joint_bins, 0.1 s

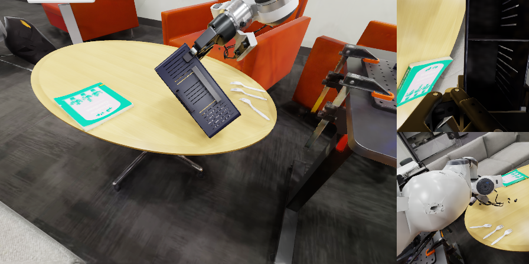R joints -62 84 59 -122 3 181 -57, 622 149 203, 43 76 -49, -39 65 66, 60. Camera 358 622 453, 29 -65 -70, -90 -44 3

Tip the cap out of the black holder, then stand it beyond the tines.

128 128 128 128 128 128 128 58
